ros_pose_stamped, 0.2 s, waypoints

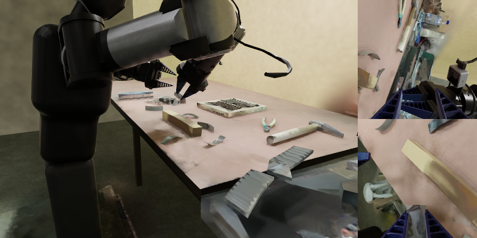R 341 -48 132, -10 66 -75, 52 -61 -60, 22. L 361 51 176, 64 -73 -22, 29 -3 96, 43. Camera -108 -840 328, 47 83 -30, 87 -49 0
right_pose: {position: {x: 0.3407, y: -0.0481, z: 0.1321}, orientation: {x: -0.895, y: -0.271, z: -0.049, w: 0.351}}
right_gripper: {position: 0.0216}
left_pose: {position: {x: 0.3608, y: 0.0507, z: 0.1756}, orientation: {x: 0.701, y: 0.345, z: 0.162, w: 0.603}}
left_gripper: {position: 0.0425}

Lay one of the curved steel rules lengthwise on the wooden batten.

right_pose: {position: {x: 0.3541, y: -0.0525, z: 0.1475}, orientation: {x: -0.895, y: -0.221, z: 0.000, w: 0.387}}
right_gripper: {position: 0.0000}
left_pose: {position: {x: 0.3437, y: 0.0237, z: 0.1826}, orientation: {x: 0.656, y: 0.343, z: 0.116, w: 0.662}}
left_gripper: {position: 0.0423}
